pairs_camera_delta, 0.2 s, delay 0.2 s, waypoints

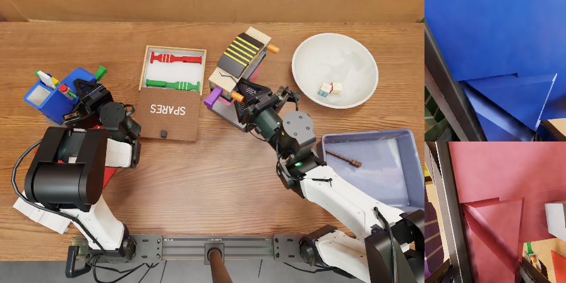R 62 -126 640, -58 -76 29, -12 44 89, 45. L -350 -138 723, -76 -62 19, 12 -42 -90, 46. Camera 816, 1 -30 -95

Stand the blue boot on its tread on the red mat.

R: rotation rx=-0.1 ry=-0.2 rz=+0.0 grip=-45 | L: position x=-45 y=-8 z=+23 rotation rx=-2.0 ry=-4.7 rz=-16.3 grip=-45
